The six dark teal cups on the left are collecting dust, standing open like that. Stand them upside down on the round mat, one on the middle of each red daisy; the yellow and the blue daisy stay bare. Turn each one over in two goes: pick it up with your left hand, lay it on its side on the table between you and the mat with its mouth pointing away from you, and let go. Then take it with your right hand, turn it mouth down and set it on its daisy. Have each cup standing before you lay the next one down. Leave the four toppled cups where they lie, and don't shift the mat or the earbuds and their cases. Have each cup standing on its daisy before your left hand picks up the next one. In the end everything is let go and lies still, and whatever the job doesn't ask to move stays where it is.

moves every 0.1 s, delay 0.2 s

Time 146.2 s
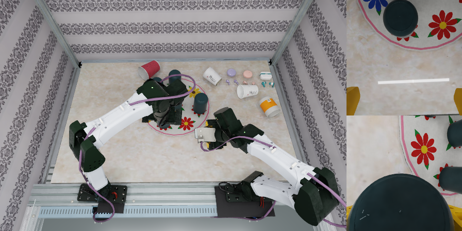C559 R537710350461582542501455589067 L485688357497597524600505494092

R480495534497517529500
R479494536498517529500
R476493536499517529500
R475493537500517529500
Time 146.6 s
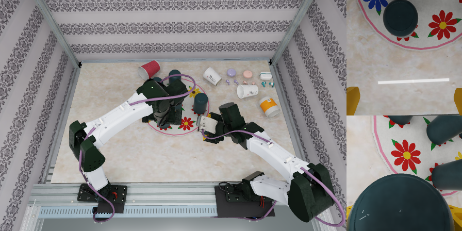C559 R535710358452575546527463589067 L485688357497597524600505494092

R472493536500518530500
R470492536501519530500
R467492534502520530500
R465491533503520529500
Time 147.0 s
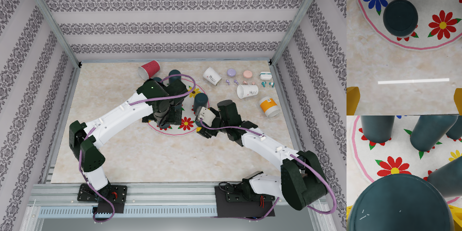C559 R530712366447567552549475583067 L485688357497597524600505494092

R464493530504521527500
R465494529505522526500
R469498526507521523500
R473500524508520521500
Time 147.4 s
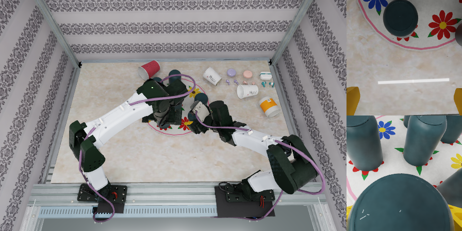C559 R520715372444558559566490574067 L485688357497597524600505494092

R483503520508515517500
R491505516508511513500
R496503512509508511500
R496502509508505509500
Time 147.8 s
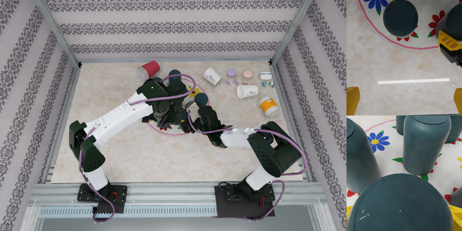C559 R512721376447553566577498564067 L485688357497597524600505494092

R496499506507503508500
R496499503505502506500
R498499501504502505500
R498499501504502505500
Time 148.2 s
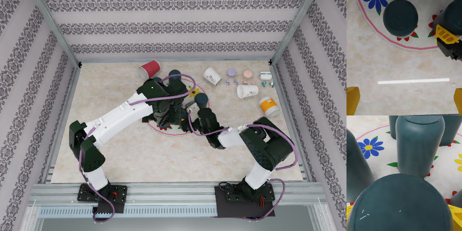C559 R512723379447548570580499561067 L485688357497597524600505494092

R498499500504502505500
R498499501504502504500
R498498500503502504518
R498498500502501503518
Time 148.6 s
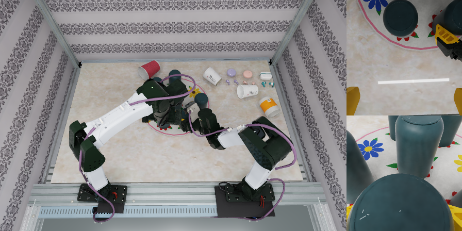C559 R512723379447546571580499560067 L485688357497597524600505494092

R498490501502500502512
R497479503503500502500
R500460499503500502500
R504442495503500502500
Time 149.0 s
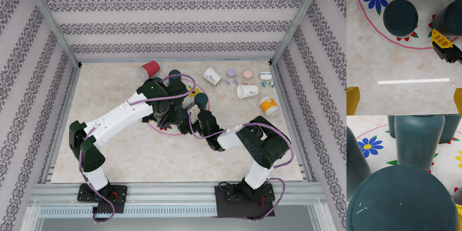C559 R512725378448546572581500559084 L485688357497597524600505494092

R507427490503500502500
R510427487
R510446487
R510464487497499497500
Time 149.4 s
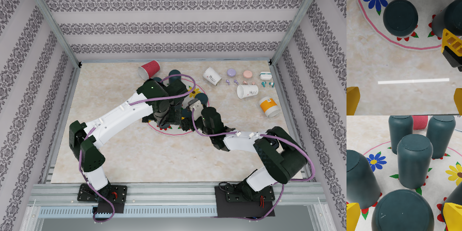C559 R513709376446541574581500559084 L485688357497597524600505494092

R507485490495499496500
R505493493496499497500
R502491497
R500486499
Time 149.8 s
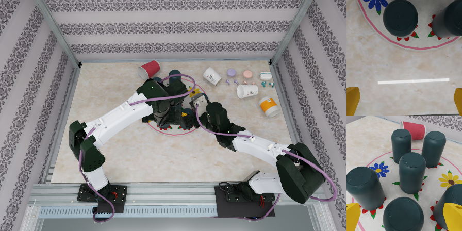C559 R516699373447542573581500559084 L485688357497597524600505494092

R499483500
R499481501502499502500
R499482501503499502500
R499486501
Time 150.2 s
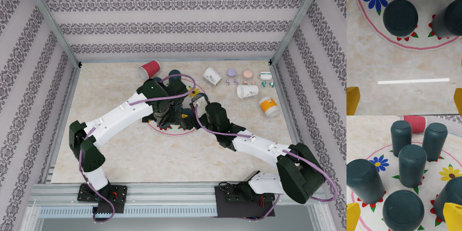C559 R516700372448545572581500559084 L485688357497597524600505494092

R500495500
hold
hold
hold
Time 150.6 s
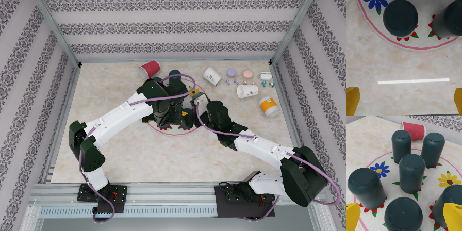C559 R516696373447543573581500559084 L485688357497597524600505494092

hold
L492500502500499501500
L484500504499498502500
L472499507498496502500
